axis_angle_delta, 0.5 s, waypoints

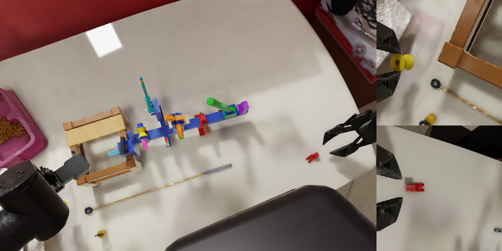R 159 -448 55, -14 48 -87, 96 27 -1, 31. L 261 398 104, -10 24 -96, -92 -40 0, 30. Camera 168 29 942, 23 -8 -97, -33 -94 0

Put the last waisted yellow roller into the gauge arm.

right position: 0.0 0.0 0.0; gripper: 3.1
left position: -8.7 -13.9 -2.0; rotation: -0.03 0.03 1.00 24.6; gripper: 0.0
